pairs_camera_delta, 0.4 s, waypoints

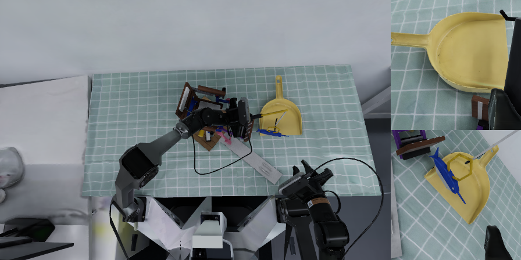R 333 117 772, 1 -61 79, 60 -63 -50, 27. L 204 -46 931, 81 -2 58, 9 99 -8, 15. Camera 1062, -6 -30 -95

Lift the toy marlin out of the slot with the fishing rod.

R: position x=+0 y=+0 z=+0 rotation rx=+0.0 ry=+0.0 rz=-0.1 grip=+1 | L: position x=+5 y=-18 z=+6 rotation rx=+1.6 ry=-2.7 rz=-5.4 grip=-15
